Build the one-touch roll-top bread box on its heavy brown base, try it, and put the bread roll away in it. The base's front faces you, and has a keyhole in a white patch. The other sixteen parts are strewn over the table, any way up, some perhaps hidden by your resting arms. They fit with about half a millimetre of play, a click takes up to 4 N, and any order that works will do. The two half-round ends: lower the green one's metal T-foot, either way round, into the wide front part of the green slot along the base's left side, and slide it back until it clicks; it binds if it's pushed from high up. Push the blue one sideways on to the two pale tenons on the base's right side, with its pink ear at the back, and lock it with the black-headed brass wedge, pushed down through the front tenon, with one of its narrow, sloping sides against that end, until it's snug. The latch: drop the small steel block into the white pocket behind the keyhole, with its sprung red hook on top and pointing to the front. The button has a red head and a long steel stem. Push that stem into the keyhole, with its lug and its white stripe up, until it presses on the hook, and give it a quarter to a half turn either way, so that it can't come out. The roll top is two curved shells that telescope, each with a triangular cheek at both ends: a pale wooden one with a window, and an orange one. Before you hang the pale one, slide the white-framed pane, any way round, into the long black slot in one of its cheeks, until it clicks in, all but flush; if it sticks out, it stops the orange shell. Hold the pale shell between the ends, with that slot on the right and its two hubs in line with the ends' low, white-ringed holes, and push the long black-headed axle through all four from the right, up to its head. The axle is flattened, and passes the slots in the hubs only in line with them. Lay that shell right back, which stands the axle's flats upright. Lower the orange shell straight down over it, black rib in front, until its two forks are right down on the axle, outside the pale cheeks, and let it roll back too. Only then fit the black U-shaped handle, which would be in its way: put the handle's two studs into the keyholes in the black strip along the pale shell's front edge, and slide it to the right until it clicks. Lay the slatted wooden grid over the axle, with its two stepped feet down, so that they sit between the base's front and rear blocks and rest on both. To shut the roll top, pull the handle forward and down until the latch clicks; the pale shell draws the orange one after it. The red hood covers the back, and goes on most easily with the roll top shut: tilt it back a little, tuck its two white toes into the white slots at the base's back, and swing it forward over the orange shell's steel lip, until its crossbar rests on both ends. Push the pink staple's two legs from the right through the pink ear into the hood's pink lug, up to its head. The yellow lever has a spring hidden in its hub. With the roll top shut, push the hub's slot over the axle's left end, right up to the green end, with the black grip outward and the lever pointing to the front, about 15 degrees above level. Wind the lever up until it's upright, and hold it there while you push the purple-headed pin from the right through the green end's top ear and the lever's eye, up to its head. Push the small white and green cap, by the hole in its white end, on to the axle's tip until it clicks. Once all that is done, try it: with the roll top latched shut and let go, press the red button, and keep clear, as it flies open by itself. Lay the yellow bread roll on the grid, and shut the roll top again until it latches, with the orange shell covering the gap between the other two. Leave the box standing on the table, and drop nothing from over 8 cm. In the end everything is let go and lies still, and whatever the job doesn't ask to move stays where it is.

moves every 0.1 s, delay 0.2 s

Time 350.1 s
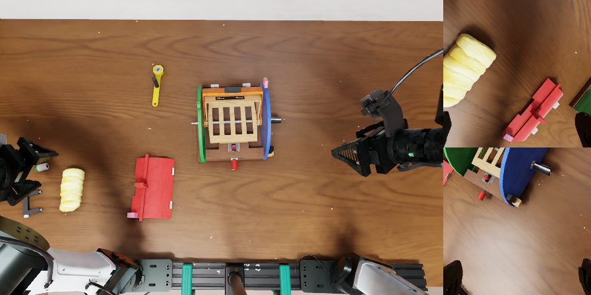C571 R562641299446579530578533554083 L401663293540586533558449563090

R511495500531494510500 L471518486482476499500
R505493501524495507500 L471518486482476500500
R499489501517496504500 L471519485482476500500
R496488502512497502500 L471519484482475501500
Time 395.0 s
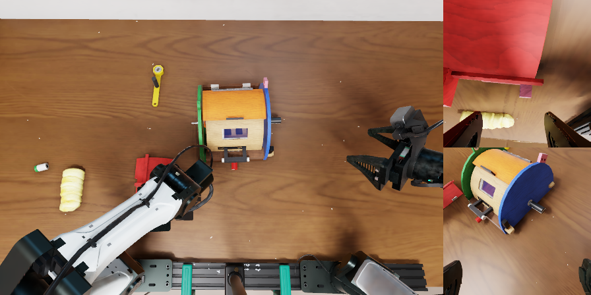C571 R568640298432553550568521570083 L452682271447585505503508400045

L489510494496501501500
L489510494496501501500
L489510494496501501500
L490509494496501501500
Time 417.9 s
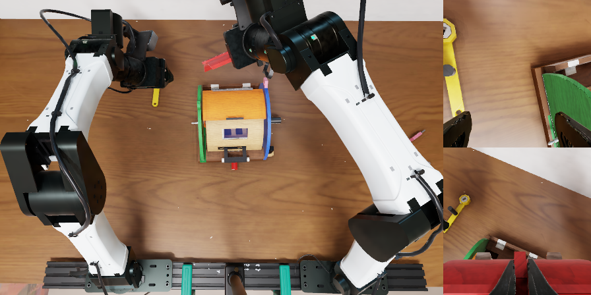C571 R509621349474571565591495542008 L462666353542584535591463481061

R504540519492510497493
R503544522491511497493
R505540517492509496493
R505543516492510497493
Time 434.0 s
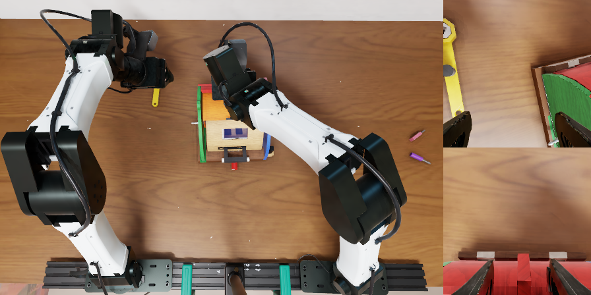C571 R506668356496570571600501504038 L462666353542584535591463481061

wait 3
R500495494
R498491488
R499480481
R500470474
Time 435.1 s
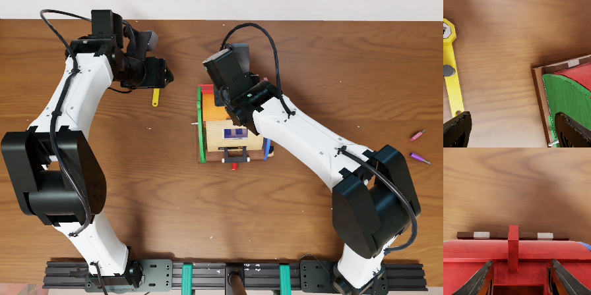C571 R509662349499572569600497504038 L462666353542584535591463481061

R530484504501508503500
R533488504501508503500
R541490504500510503500
R531490502500508503500
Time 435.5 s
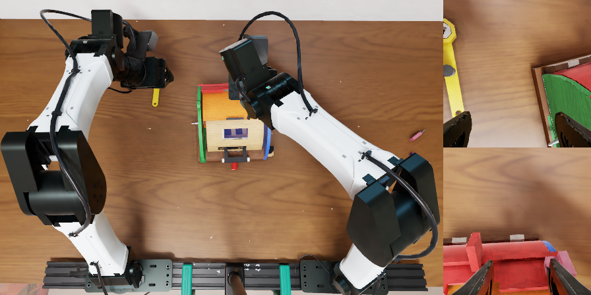C571 R519658350505573568600497497038 L462666353542584535591463481061

R529492501500507503500
R532494500500507504500
R540496501500509504500
R530494501500507504500
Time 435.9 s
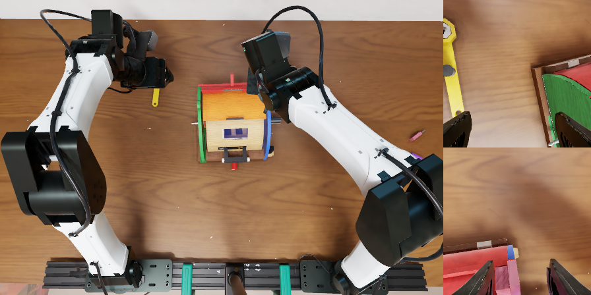C571 R531658351511574566599496487038 L462666353542584535591463481061

R527495499500506504500
R529497498500506504500
R538499498500508504500
R528497498500506504500
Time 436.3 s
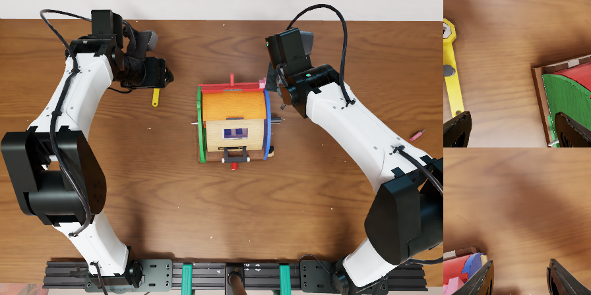C571 R543659352518575563598495478038 L462666353542584535591463481061

R526497498501506504500
R527498497501506505500
R536500496500508505500
R526497498501506504500
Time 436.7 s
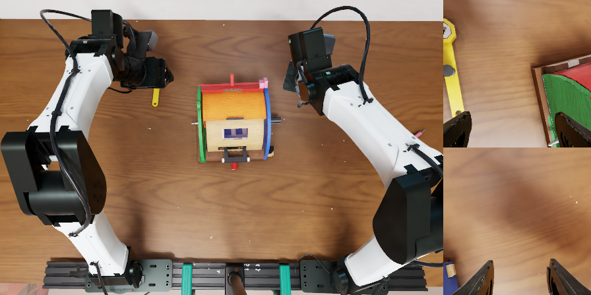C571 R554661352522577560595495471038 L462666353542584535591463481061

R525498497502506504500
R527500495502506504500
R536502493501508504500
R526498495501506504500
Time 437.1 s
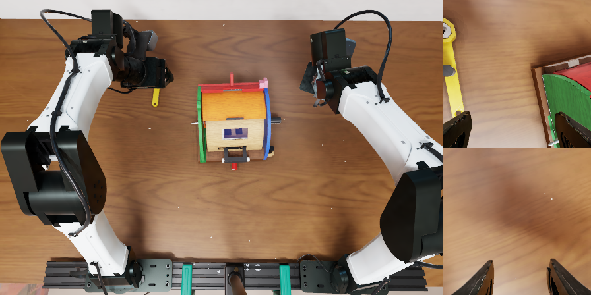C571 R565663351527578556593495463038 L462666353542584535591463481061

R524498495502506504500
R526500493502506505500
R534503490501508505500
R525500493502506504500
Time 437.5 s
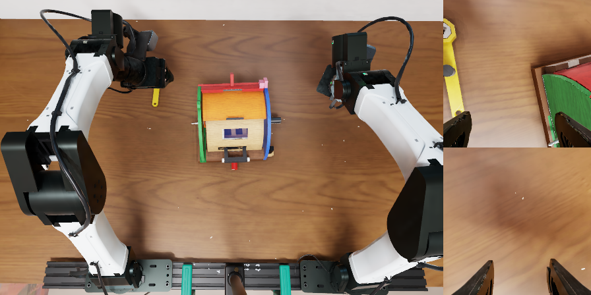C571 R578667348532580551588495453038 L462666353542584535591463481061

R523500493502505504500
R525501491502506504500
R533503488502508504500
R524500491502506503500
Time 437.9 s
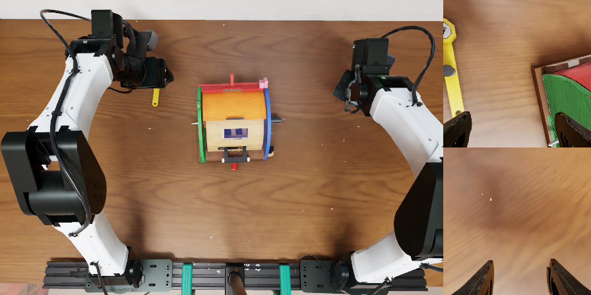C571 R589670345535582546584495445038 L462666353542584535591463481061

R522501490502505503500
R524502488502506504500
R531505484502508504500
R522501489503505503500
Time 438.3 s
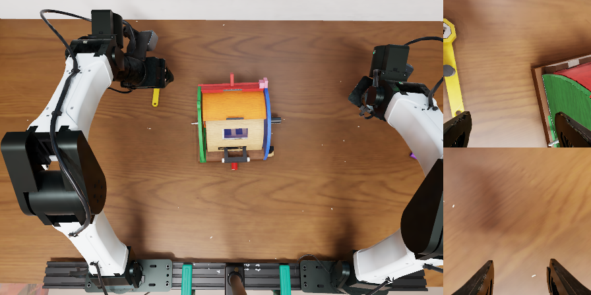C571 R599673340538583542578496438038 L462666353542584535591463481061

R520502489503505503500
R522503487502505503500
R529506482502508504500
R521503487502505503500
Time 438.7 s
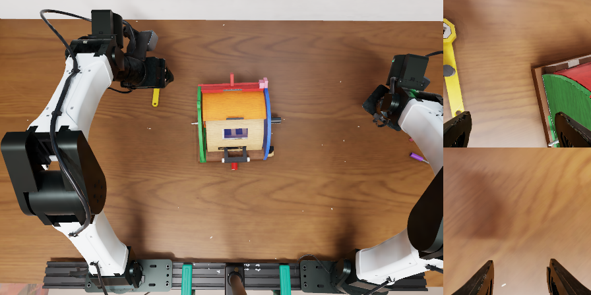C571 R609677335540584537572496431038 L462666353542584535591463481061

R519504486502505503500
R521506485502505503500
R526509480502507504500
R519506486502505503500
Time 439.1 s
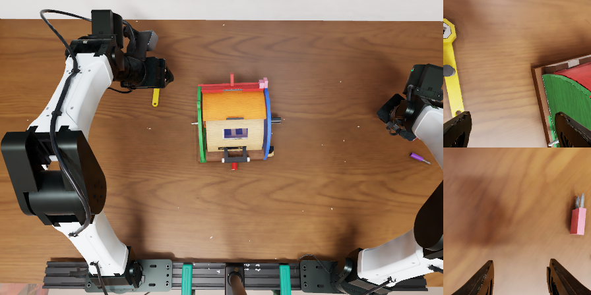C571 R617679330541585533567496426038 L462666353542584535591463481061

R513507489502504503500
R510508492502503503500
R511510490502503503500
R510510491501503503500
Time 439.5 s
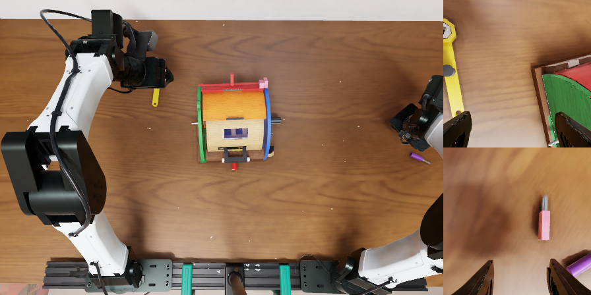C571 R626682323543586529559497420038 L462666353542584535591463481061

R506510493501502503500
R504511497501501503500
R502513499500500503500
R501515500500499503500
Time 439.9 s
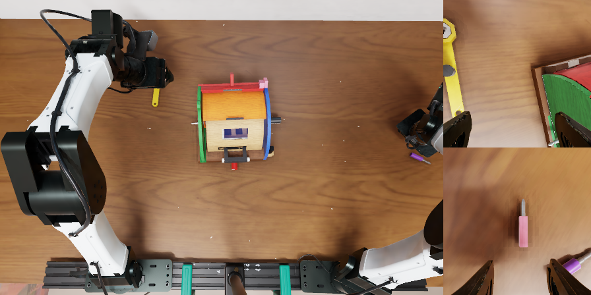C571 R630684320544585528556498417038 L462666353542584535591463481061

R501515501500499503500
R502514501500499503500
R500513501500499503500
R499510501501499503500
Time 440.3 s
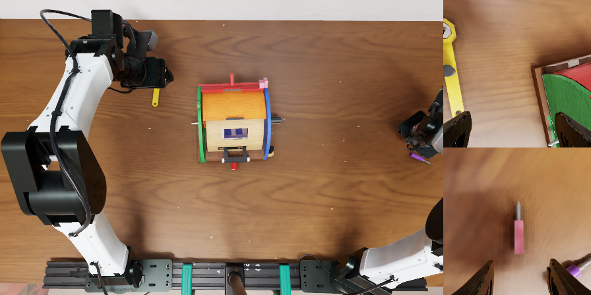C571 R632686320544586527555498417038 L462666353542584535591463481061

R498507502501499503500
R498506501
R497506501
R497506501
